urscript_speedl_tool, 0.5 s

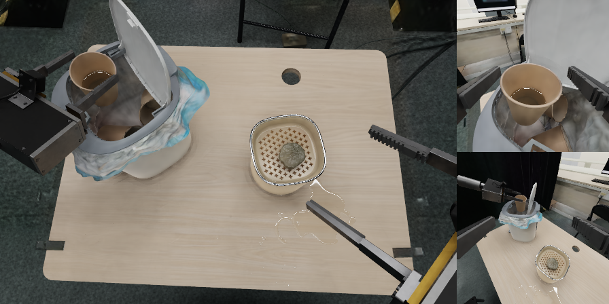R 110 294 74, -68 37 63, 68 0 74, 92. L -232 442 284, 47 36 80, 86 1 -51, 82. Camera 737, -2 95 31, 100 2 0

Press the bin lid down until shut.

speedl(in_tool([0.000, 0.000, 0.000, 0.00, 0.00, 0.00]), a=5) # right
rq_move(1) # right
speedl(in_tool([-0.002, 0.001, 0.000, 0.00, 0.01, 0.01]), a=5) # left
rq_move(1) # left
